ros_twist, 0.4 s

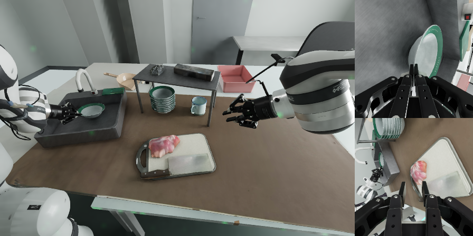R 402 -129 239, 34 72 -60, -27 -54 -80, 30. L 549 675 67, 68 -30 -66, 60 -28 75, 4. Camera -73 3 623, 75 11 -65, 12 -99 -2

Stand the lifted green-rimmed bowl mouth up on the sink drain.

right_twist: {linear: {x: 0.000, y: 0.000, z: 0.000}, angular: {x: 0.00, y: -0.01, z: 0.00}}
right_gripper: {position: 0.030}
left_twist: {linear: {x: -0.003, y: 0.000, z: -0.007}, angular: {x: 0.00, y: 0.00, z: 0.00}}
left_gripper: {position: 0.000}
